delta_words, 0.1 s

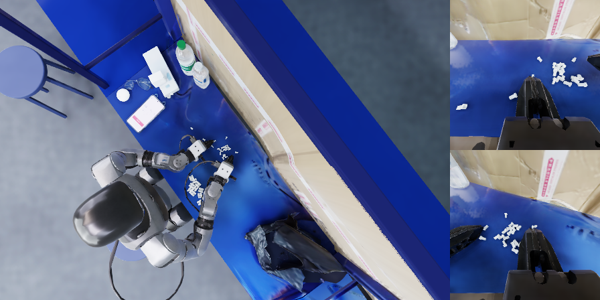R 27 972 21, 43 44 79, 88 0 -48, 0. L -56 990 87, 74 41 53, 58 -1 -81, 0. Camera 1003, 0 100 5, 100 0 0

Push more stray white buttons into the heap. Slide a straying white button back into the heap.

R right 5 away 6 ccw 5 tipleft 1 L right 5 down 10 near 17 cw 1 tipleft 2
